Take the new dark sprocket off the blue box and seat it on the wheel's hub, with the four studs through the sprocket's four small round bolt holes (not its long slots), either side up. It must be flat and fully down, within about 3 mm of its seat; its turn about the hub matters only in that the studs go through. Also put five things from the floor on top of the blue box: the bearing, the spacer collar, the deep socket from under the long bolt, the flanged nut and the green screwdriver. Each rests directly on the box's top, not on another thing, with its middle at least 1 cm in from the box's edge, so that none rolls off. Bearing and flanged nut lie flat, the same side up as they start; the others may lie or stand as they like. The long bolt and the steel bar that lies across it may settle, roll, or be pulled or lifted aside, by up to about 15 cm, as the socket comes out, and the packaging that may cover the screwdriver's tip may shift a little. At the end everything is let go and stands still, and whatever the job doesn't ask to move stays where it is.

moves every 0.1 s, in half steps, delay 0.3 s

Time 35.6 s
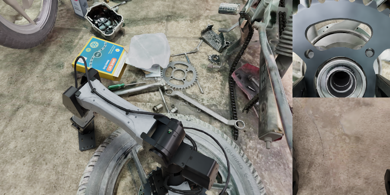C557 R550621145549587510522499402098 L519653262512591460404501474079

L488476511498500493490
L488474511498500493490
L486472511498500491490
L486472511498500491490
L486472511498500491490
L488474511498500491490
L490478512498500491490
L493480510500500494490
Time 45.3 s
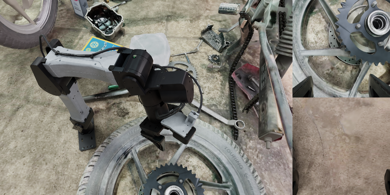C557 R550621145549587510522499402098 L515633299532588464442488420064

L499566573501462523500
L497570574501460523500
L495574580499458525500
L493574571501462525500
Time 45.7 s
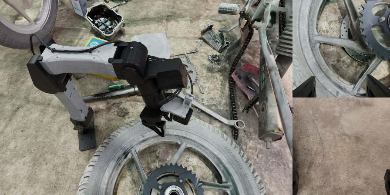C557 R550621145549587510522499402098 L514635308534588468456485412059

L491576572499460525500
L490582576499458525500
L489578572499462525500
L489582572496462526495
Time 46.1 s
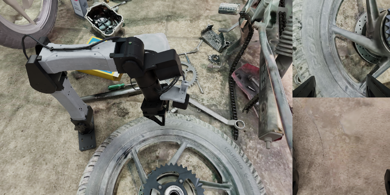C557 R550621145549587510522499402098 L514639320537589473476481405059

L488588576496458526495
L486584569496462526500
L481586570494462525500
L482590574495458524500
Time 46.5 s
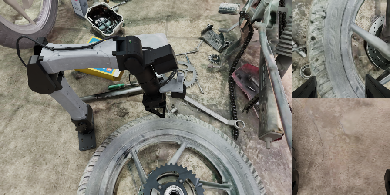C557 R550621145549587510522499402098 L513645330539589477494478403056

L481588570494462525500
L478590568494460527500
L480594573494458527500
L478596568494462527500
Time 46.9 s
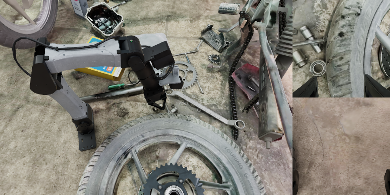C557 R550621145549587510522499402098 L513651341539590482512475404055

L476602566493462529500
L475606562493464531500
L475608557491466531500
L473602550493470529500
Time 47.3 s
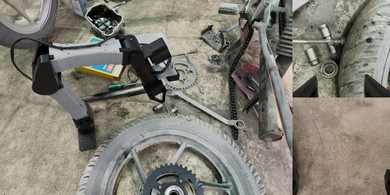C557 R550621145549587510522499402098 L513656350541590487529473408055

L475598536494478527500
L476594524494482527500
L476592518494486527500
L475590515496488528500
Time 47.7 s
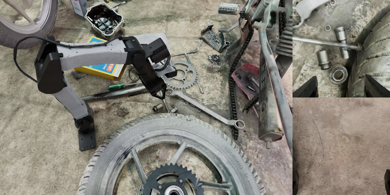C557 R550621145549587510522499402098 L513662358541591490541472414055

L475586515496488526500
L473586515496490526500
L473586513496490526500
L471584512496490526500
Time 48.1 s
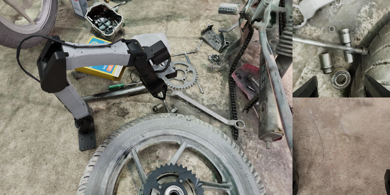C557 R550621145549587510522499402098 L514666359540591490544471415055

L471578512496490526500
L469574512496490526500
L469570512497490524500
L469570512497490524500
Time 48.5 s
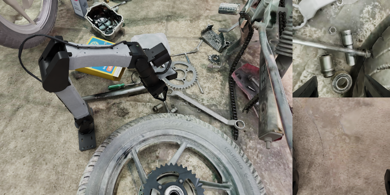C557 R550621145549587510522499402098 L514669359540591490545471415055

L469568512497492524500
L469566512497492524500
L469566512497492524500
L469566512497492524500
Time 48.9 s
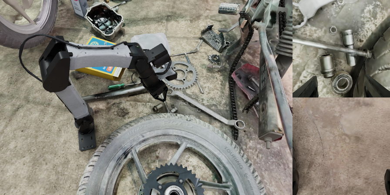C557 R550621145549587510522499402098 L514669359540591490545471416054

L469566512497492524500
L469566512497492524500
L469566512497492524500
L469566512497492524500
L474556509498492522500
L484534506498494514500
L493514504500496506500
L493508502
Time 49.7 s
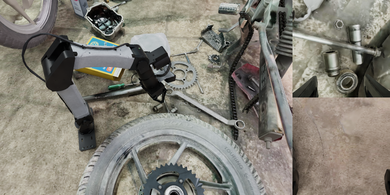C557 R550621145549587510522499402098 L512675360534593490549473417054

L494508500
L496508501
L496508501
L496508501
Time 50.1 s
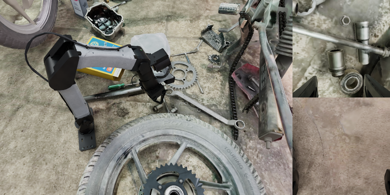C557 R550621145549587510522499402098 L511677361532594490550474418054

L496508501
L496508501
L496508501
L496506501
L496506499
L498504499
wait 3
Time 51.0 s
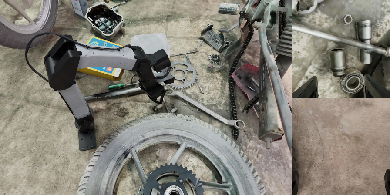C557 R550621145549587510522499402098 L511677361531595490551475418054

L501524498499504502500
L504546495499506504500
L500544494498506506500
L500542492498506506495
L507534492500508500495
L507536492500508500500
L505534491499508502500
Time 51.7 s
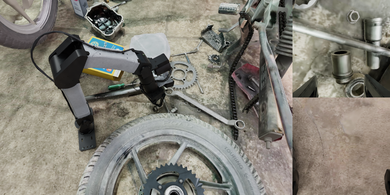C557 R550621145549587510522499402098 L511684361529595489552475418053

L505526491500506500500
L507520492
L505518489
L505516489
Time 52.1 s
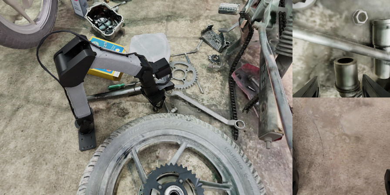C557 R550621145549587510522499402098 L511690361528595489552475418050

L509514490
L513510491501506496500
L513508491501506496500
L507504490
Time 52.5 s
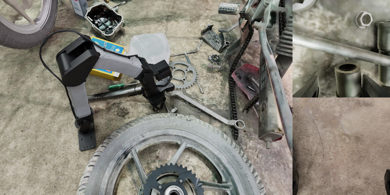C557 R550621145549587510522499402098 L512692361529595489551475418050

L505502489
L503502489
L505500489
L505500489
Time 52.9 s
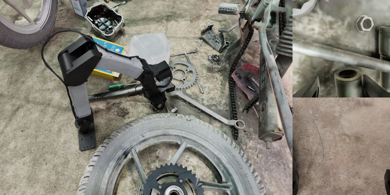C557 R550621145549587510522499402098 L513693362530595490551475418050

L505500489
L505500489
L505500489
L505500491
L504500495
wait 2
L503500497500502500460
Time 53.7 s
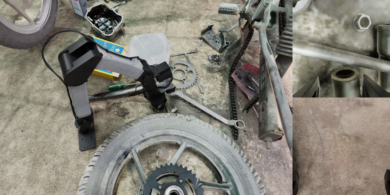C557 R550621145549587510522499402098 L513694361530595489550475417050

L503500497501502498460
L500500500500500500471
L499500502500500500471
L499500502500500500471
L499472504
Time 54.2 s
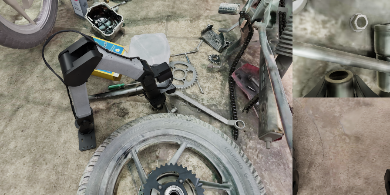C557 R550621145549587510522499402098 L514694360530595489549475417031

L498444508500498500490
L485408523503486497490
L481376542507476490490
L475378563511464484490
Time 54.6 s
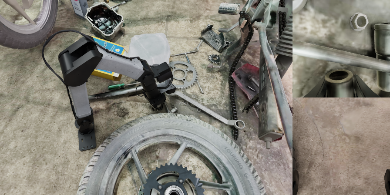C557 R550621145549587510522499402098 L514694360530595489549475417031

L469400576511456483490
L466434565508460488490
L455448560507460492490
L445454559506458493490
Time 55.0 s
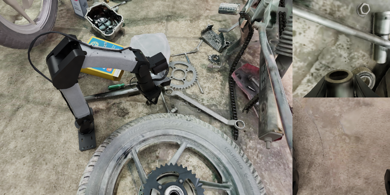C557 R550621145549587510522499402098 L506682363527596491558476422031

L447460551504462495490
L443466552503462497490
L438468555503460497490
L442470547503464497490
